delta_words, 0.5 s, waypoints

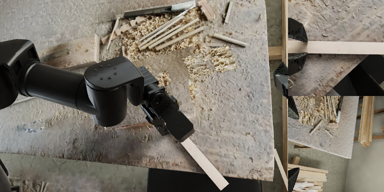R 134 498 220, -17 59 79, 98 2 19, 95. L -190 698 129, -2 98 -20, -77 -15 -62, 25. Camera 715, -36 88 30, 92 38 0

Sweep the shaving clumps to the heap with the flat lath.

L right 49 away 39 ccw 1 close 25
